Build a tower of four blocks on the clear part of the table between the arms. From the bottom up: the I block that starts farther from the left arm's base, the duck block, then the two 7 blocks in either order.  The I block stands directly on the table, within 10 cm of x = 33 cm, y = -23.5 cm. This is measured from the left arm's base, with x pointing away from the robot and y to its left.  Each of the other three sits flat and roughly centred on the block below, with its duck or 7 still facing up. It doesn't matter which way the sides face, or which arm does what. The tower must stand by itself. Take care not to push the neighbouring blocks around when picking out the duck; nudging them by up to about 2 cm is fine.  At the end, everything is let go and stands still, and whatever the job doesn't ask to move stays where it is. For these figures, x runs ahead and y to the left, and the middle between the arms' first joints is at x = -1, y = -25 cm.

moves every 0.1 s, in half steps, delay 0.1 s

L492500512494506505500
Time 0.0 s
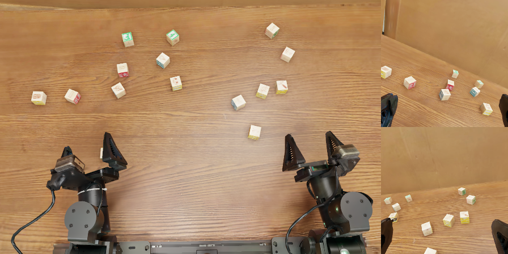C571 R570679308479498598594527521098 L443679302476502597591465523098

L483498526487510508500
L472522561465528518492
L470534589450548526492
L468548609437564533489
L476552616437578535493
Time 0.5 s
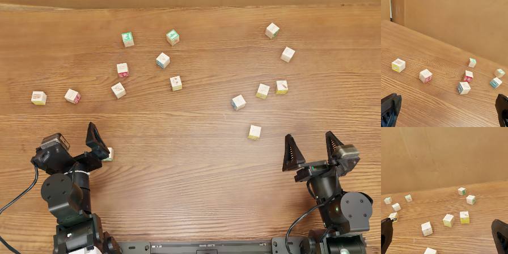C571 R570679308479498598594527521098 L431689314481533593593477527087

L471536619444582539490
L460532620449580543493
L449530622452578546491
L436536622451574548494
L435540612458568546492
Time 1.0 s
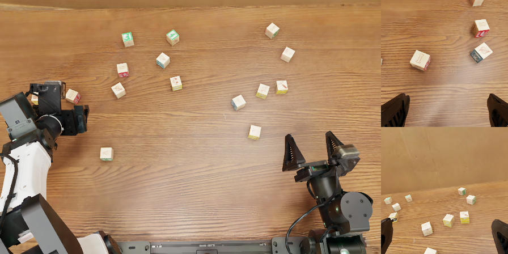C571 R570679308479498598594527521098 L422704339513577563599492490072

L436546602463562545494
L462546568479544533500
L480546542493528523500
L493528515498516512500
L497510516501512509500
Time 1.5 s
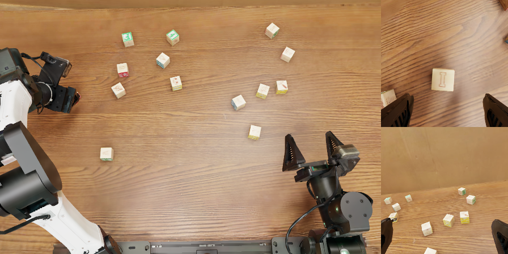C571 R570679308479498598594527521098 L415714350513589543594502467066

L499498516505508506500
L498496518505508506500
L501496517505506504500
L500496519505506504500
L502498515503506503500
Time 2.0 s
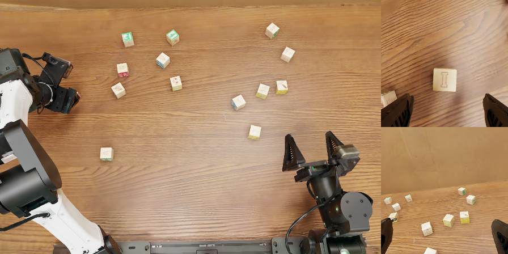C571 R570679308479498598594527521098 L415714351513589544594504465066

L501500509
hold
hold
hold
hold
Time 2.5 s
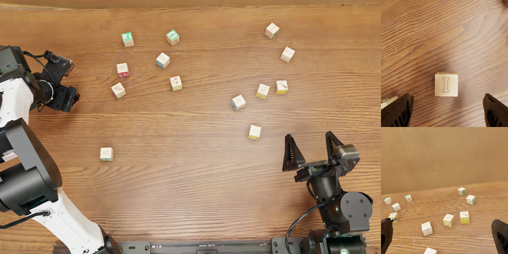C571 R570679308479498598594527521098 L415714353513589544593505463066

L500512506501500498500
L501524511501500496500
L501550511498500493500
L504570508494500492500
L507562504496500492500
L508544502496500492500
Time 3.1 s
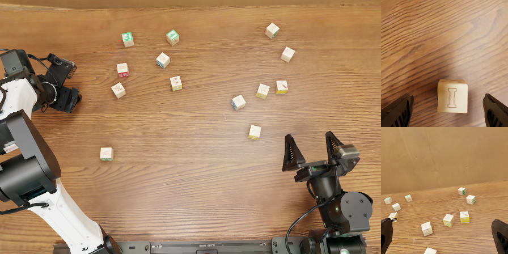C571 R570679308479498598594527521098 L414724355514589543593503463066

L509518499500500494500
L509508499
L507502498
L510502495
L510502495
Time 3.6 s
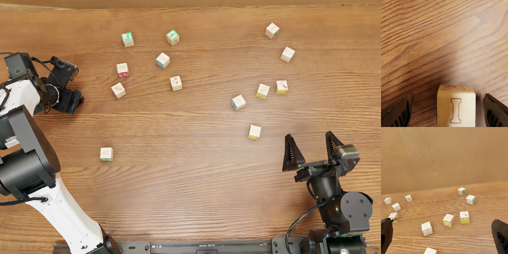C571 R570679308479498598594527521098 L414726356514589543593503463066

L508502494
L508502494
L506502494
L504504493
L502504492
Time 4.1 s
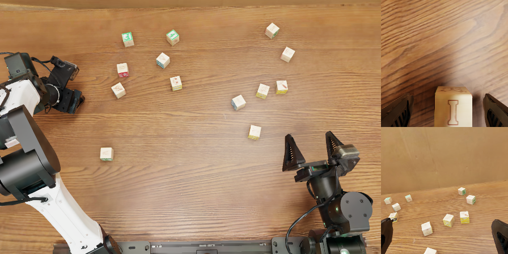C571 R570679308479498598594527521098 L415726356516589543593502463066

L502504494
hold
hold
hold
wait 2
L498498499500500500460
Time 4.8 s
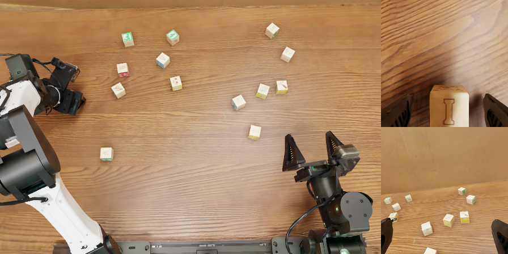C571 R570679308479498598594527521098 L416727355516589543593501463066

L498498499500500500460
L497498501499500502473
L497498501499500502487
L497498501500500500488
L498498499500500500488
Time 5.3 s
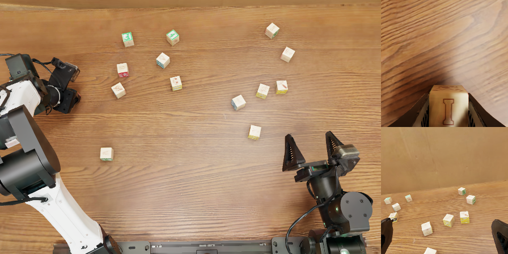C571 R570679308479498598594527521098 L416727355516589543593501463030

L495466509503500503490
L491434516507500504490
L499402516509500505490
L505374516513500506490
L552386502515500507490
L600416488513500506490
L645458466
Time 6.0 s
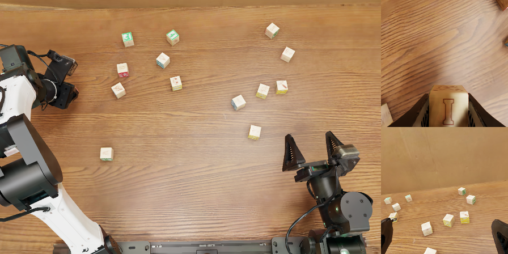C571 R570679308479498598594527521098 L423712353516588544592502462030

L657486455
L653494454500492500490
L647488454502490501490
L646486456502488501490
L644486457502486501490
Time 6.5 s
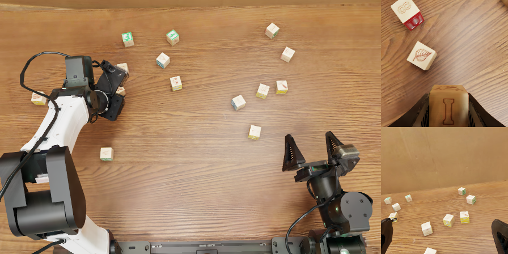C571 R570679308479498598594527521098 L459712343519588543590501457030

L644490457502484501490
L641490459502482501490
L642492463504482501490
L642494469504482501490
L627510475504480501490
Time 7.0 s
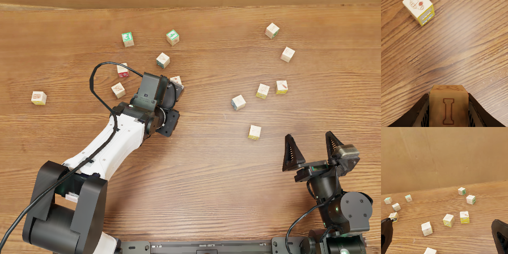C571 R570679308479498598594527521098 L494713332521589541589500455030

L614528486504480501490
L567552500503480503490
L529566507503482505490
L500552513505486506490
L492542506502490507490
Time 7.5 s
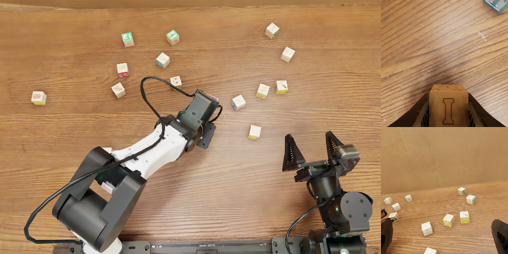C571 R570679308479498598594527521098 L510723330518589542592499461030

L491526501502494507490
L494514500503496505490
L494510500
L494508498
L496508501
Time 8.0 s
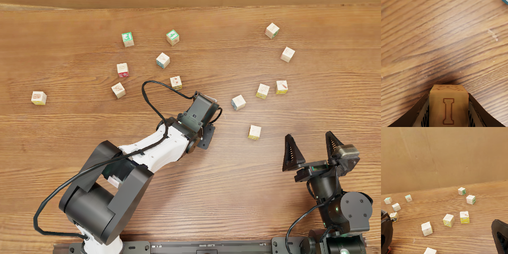C571 R570679308479498598594527521098 L509725330517589543593500463030

L494508500
L494508498
L496506499
hold
hold
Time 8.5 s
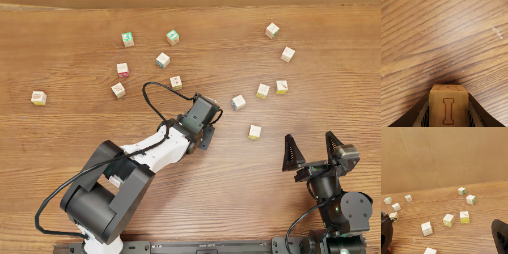C571 R570679308479498598594527521098 L509726329515589544593502463030

hold
hold
R502496513497502501500 L500504500498500499490
R504492527494506500500 L499508497497500501490
R507512563477512501495 L501506498497502501523
R513518592468520500495 L500502500498500499523
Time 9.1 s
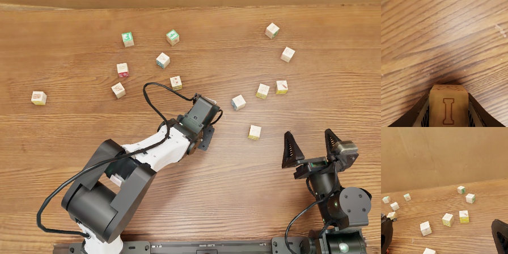C571 R570682312480504598595527518096 L508727329514589543593503464037

R518522623457526503492 L506468508503500497515
R523526639455532503495 L512438516506500494500
R526518649457536503492 L505404512508500494500
R525514653459536504495 L503366518511498491500
R525512653461536504492 L458362499511492491500
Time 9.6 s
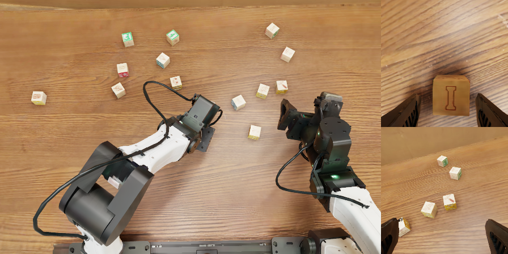C571 R573695339496546589596528490084 L507721327512591540593504463051

R523514654461536503495 L416378482511484491500
R524516656461538503492 L378400461506478494500
R525518659461538503495 L359420447501476496500
R526520657464538501493 L360428445501478496500
R525522655466536502495 L364428446503482497500
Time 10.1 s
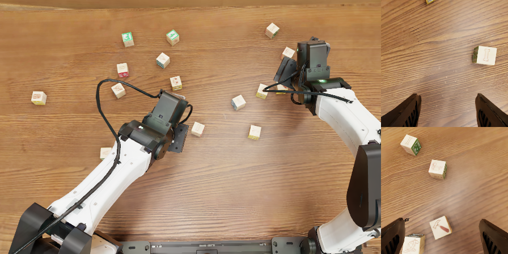C571 R576706368512578561591516462072 L483701319506590544598504480051

R525526634475534500495 L385436453503488497500
R526528615483530501500 L404444459503492497500
R521530572492522499500 L437468467499498497500
R518532543501514498500 L460484475496502499500
R517518520503510497500 L484492484497506497500
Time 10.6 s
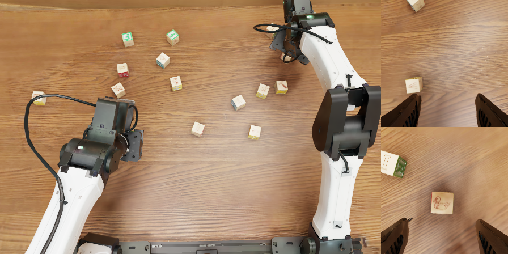C571 R578716386519589542585507447067 L462693311500590543600504492051

R516504516505508497500 L495492490501508498500
R514496517505506497500 L500490494501508496500
R514496517505506497500 L500490494501506496500
R514496517507506498500 L500490494
R514498515505506497500 L500490494
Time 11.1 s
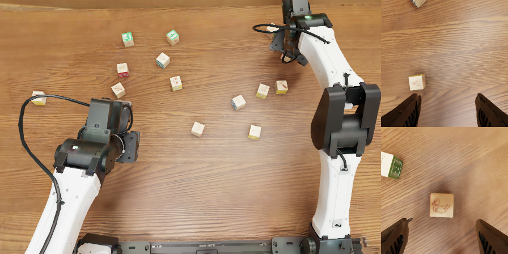C571 R578716387520588542584507447067 L461693310501591542599503490051

R513500511503504499500 L501490496
R510500507 L501492496
R505500504 L501496498
hold
hold
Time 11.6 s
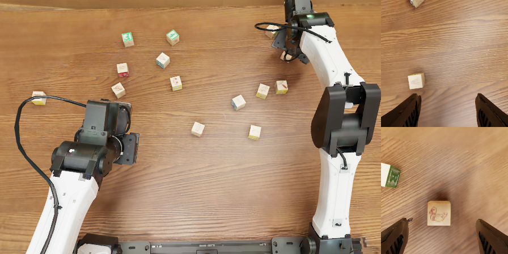C571 R580716388521588543583507445067 L461692310503590543599502489051

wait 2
R501512504501500498500
R501524511503500497500
R502548513501500496500
R501568509497500497500
R500568500492500498500
R499554497494500498500
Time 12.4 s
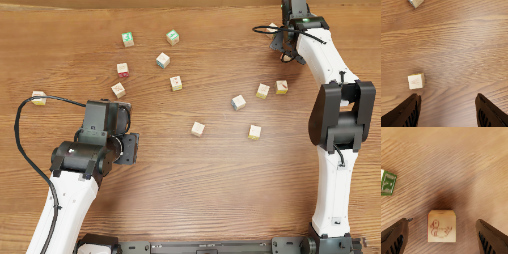C571 R580725390523587543583506444067 L461692310503590543599502489051

R499524502
R499502504
hold
hold
R497500501501498498460
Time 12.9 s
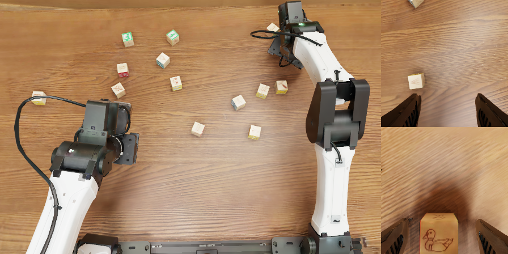C571 R580728390523588542583505444067 L461692310503590543599502489051

R497500501501498498460
R498500499500498500472
R496500499500498500488
R496502499500498500489
R497502497498498499489
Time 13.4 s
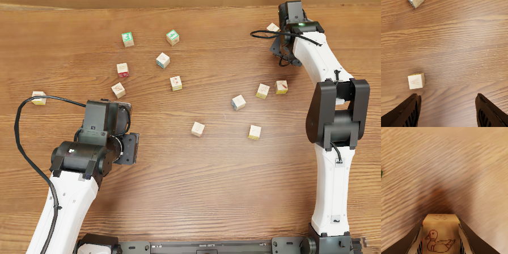C571 R581728391523587543583506444030 L461692310503590543599502489051

R497470501502498501490
R497436510506500500490
R488406505508494501490
R479374508512488502490
R443378474510462501490
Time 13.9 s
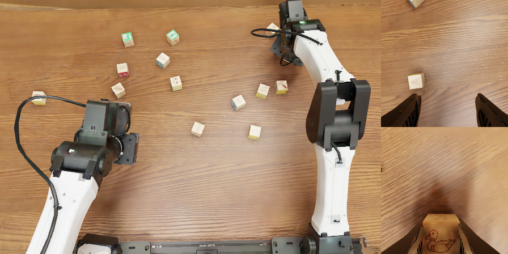C571 R581725389524589540583503445030 L461692310503590543599502489052

R403384448512436502490
R373412412508414502490
R362444393501404503490
R367468383497400501490
R374474382499398502490
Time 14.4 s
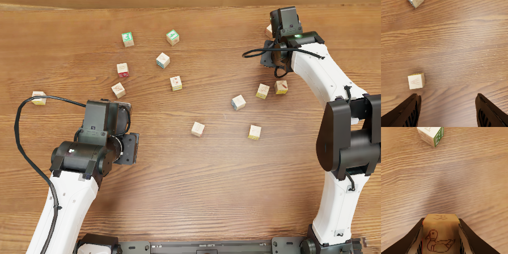C571 R561713372503587549599504487030 L461692310503590543599502489052

R372468382501396503490
R369462383503396505490
R367462383505396506490
R368464381504396508490
R368468379504396508490
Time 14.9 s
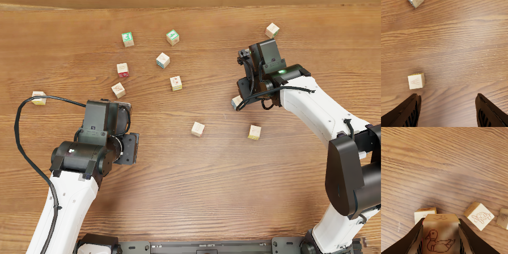C571 R537711347475588539588504547030 L461692310503590543599502489052

R372468376504396508490
R381476379502402507490
R391482386502408507490
R419508418500434506490
R443530440496458505490
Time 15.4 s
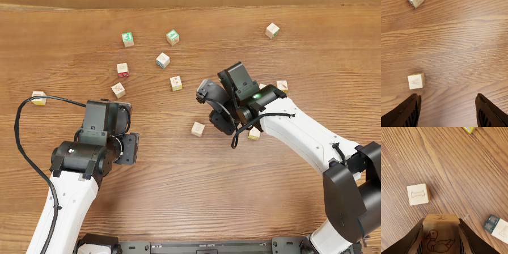C571 R516710326457588519549504587030 L461692310503590543599502489052

R475532473496482505490
R495532490494494505490
R501522492492496504490
R497512489494496505490
R497506489494496505490
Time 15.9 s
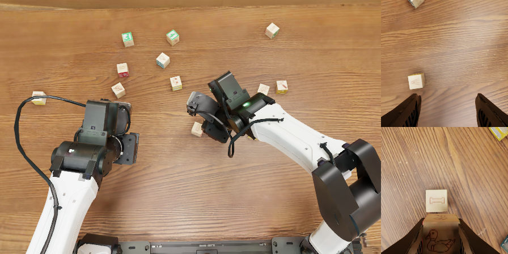C571 R513715324456588518544504590030 L461692310503590543599502489052

R497504489494496505490
R497504489494496505490
R497504489494496505490
R499504491494496505490
R500502494
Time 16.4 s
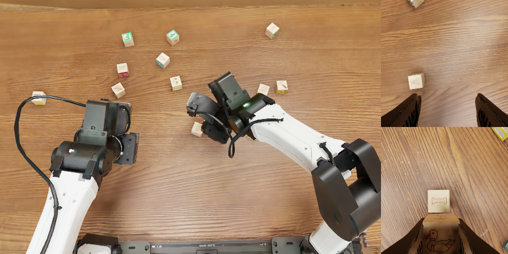C571 R513715324455588516543506590030 L461692310503590543599502489052

hold
hold
hold
hold
hold
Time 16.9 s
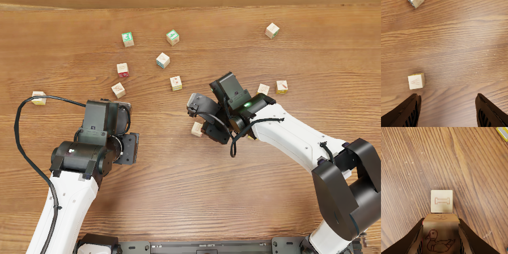C571 R513715323453587514542507591030 L461692310503590543599502489052

R487498508502500501490
R473496519
R461498523
R451494531507502504490
R459504518506502502490
R470516509
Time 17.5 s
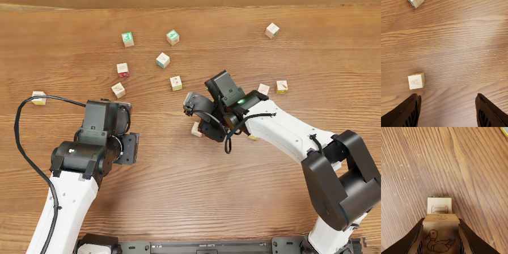C571 R509719325454588513541509591030 L461692310503590543599502489052

R481508509
R487498508
R491496503
R491496503
R491496503
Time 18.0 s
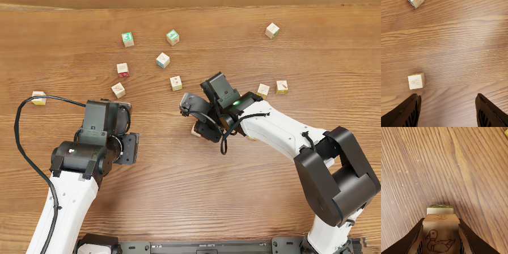C571 R508720325453587514541508591030 L461692310503590543599502489052

R492496504
R496498505
R498496506
R497496503
R497498501
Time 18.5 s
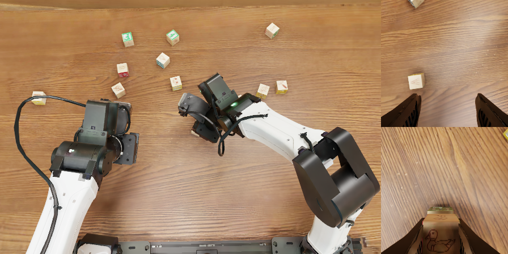C571 R507720326454588515543507590030 L461692310503590543599502489052

R497498501
R497498501
hold
R497498501
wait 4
R499500502498498499490
R500504500
R500502500498498499523
R503502497498500499523
R503502497498500499515
R501502496
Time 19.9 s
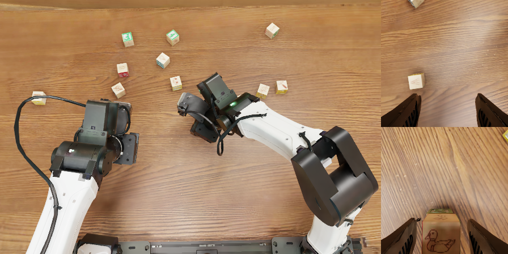C571 R507721326454588515543507590052 L461692310503590543599502489052

R501502496
hold
R497472503501498503500
R493444510505498504500
R494416511506500506500
R499394510508504507500
R530404503508530509500
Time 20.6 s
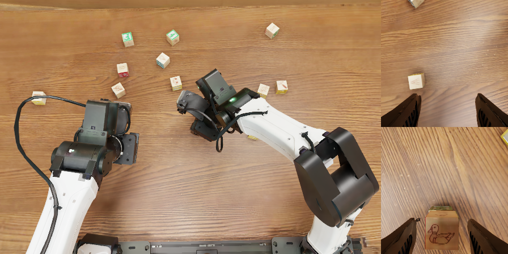C571 R507715325456589513543508590052 L461692310503590543599502489052

R556424501510558509500
R587458492504580508505
R605488491499594504505
R613500496497600503505
R615500501501604504500
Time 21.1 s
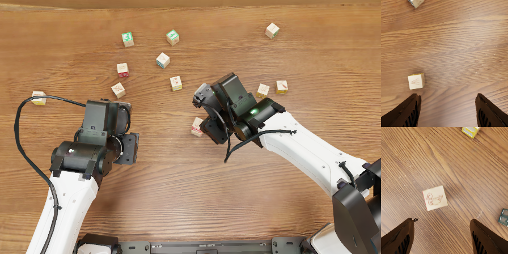C571 R518706324461586532574508567058 L461692310503590543599502489052

R615500503502604507500
R615502501504606508500
R615506501505606506506
R615508501505606506506
R611524501503598503500
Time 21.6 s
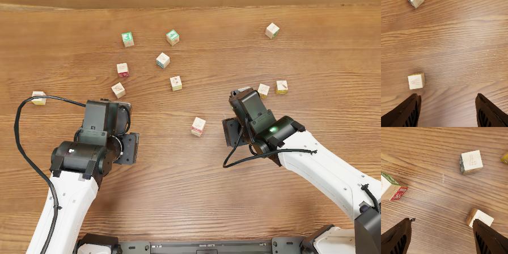C571 R537708324484586548599511513064 L461692310503590543599502489052

R607540500502592501500
R579542502503566499500
R551538506503542497500
R534528500501524496500
R530518497501514496500
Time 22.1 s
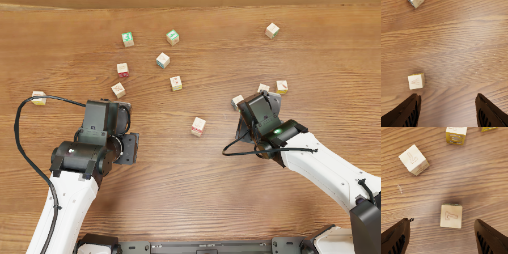C571 R547714326501586551597513478064 L461692310503590543599502489052

R528512496501510496500
R527510494500510494500
R525508493500508494500
R525508495500508494500
R521508494499506496500
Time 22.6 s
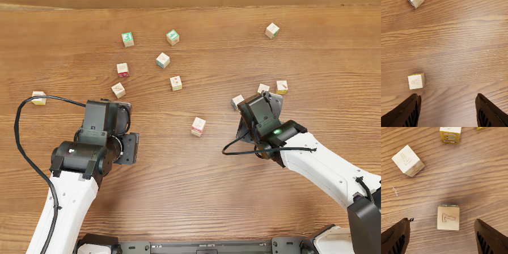C571 R549715325503586551596512475064 L461692310503590543599502489052

R513502498
R506500500
hold
hold
hold
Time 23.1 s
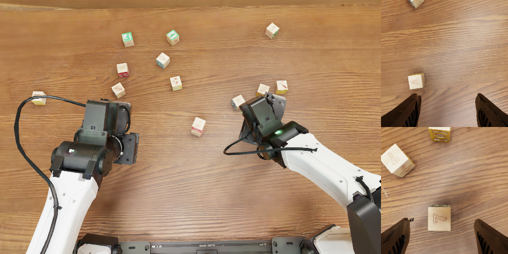C571 R551716325505586551596511473064 L461692310503590543599502489052

hold
R499512502498500499500
R497524503
R496550505493498496500
R497574501487498494500
R499570497485498493500
R499552496489498494500
R498528499495498496500
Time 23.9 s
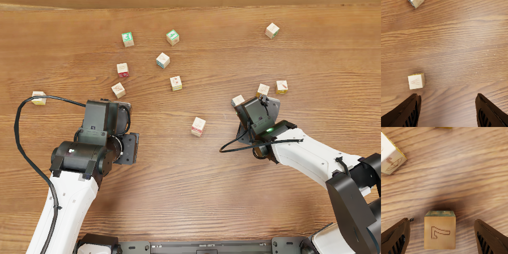C571 R550726326507588547596507472064 L461692310503590543599502489052

R497514501
R498508499
R498506499
R498506499
R498506499
R498506499
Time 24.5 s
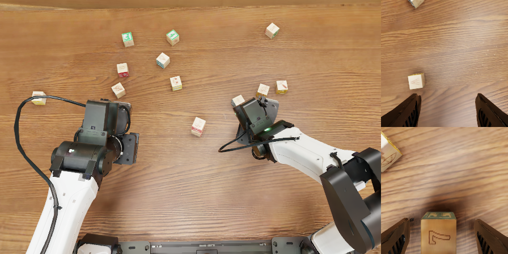C571 R550727326508588546596506472064 L461692310503590543599502489052

R496504501
hold
hold
R497498503
R497498503
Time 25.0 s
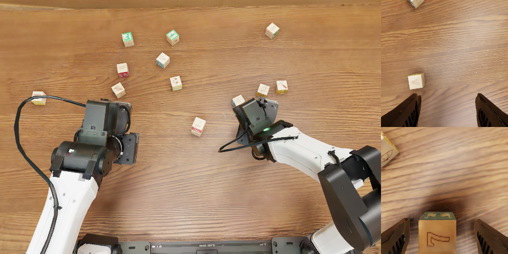C571 R550728326508589546596505472064 L461692310503590543599502489052

R497498503
hold
R499498504
R499496504
hold
R497496501502500501460
R499496502502500501460
R499498502500500500474
R499498502500500500489
R499498502500500500490
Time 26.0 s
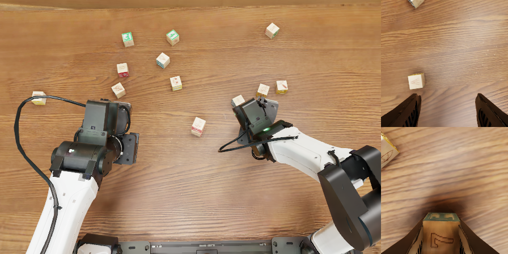C571 R550728326508588546596506472029 L461692310503590543599502489052

R499498502500500500490
R495470509505500504490
R491444516509500505490
R485412514509490505490
R479388514509480505490
R457396511509452505490
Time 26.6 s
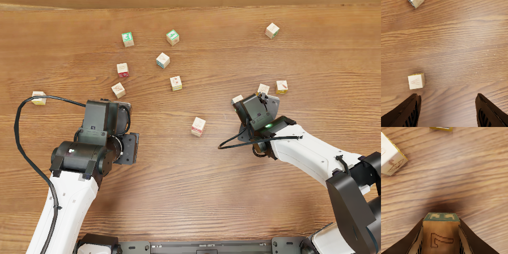C571 R550719327507588547597505475029 L461692310503590543599502489052

R433414506507426504490
R416448494498408499490
R401468488494398498490
R393474487494394498490
R391478487494392498490
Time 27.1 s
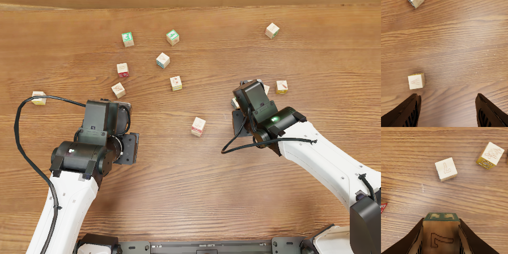C571 R536706329484586548597505523029 L461692310503590543599502489052

R390488484494392498490
R386490483496390501490
R386496481495390503490
R385502480497390503490
R405520483496416505490
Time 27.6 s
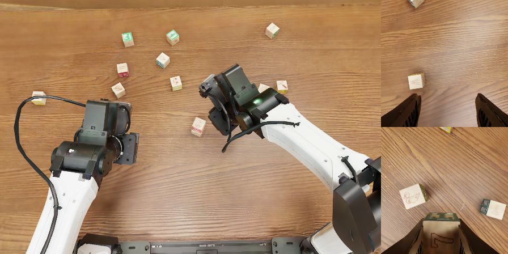C571 R516704329463589527564503576029 L461692310503590543599502489052

R423536484498440506490
R456542480494466505490
R475540480492480504490
R485522481492488506490
R488516479492492506490
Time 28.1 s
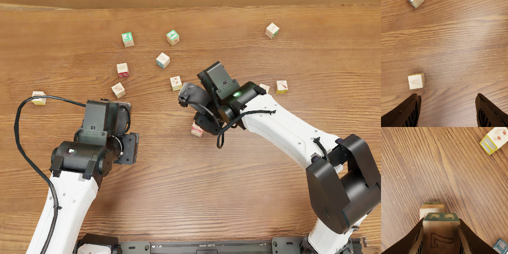C571 R509711328458589518545503589029 L461692310503590543599502489052

R490514480492494506490
R491514481492494504490
R492514479492494504490
R492514479491494503490
R494514479491494503490
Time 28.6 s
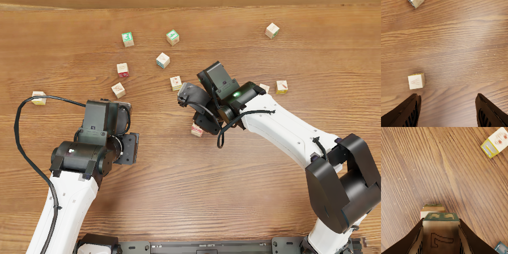C571 R508710328457588517544504590029 L461692310503590543599502489052

R497514482493496502490
R500510487
R500504494
hold
hold
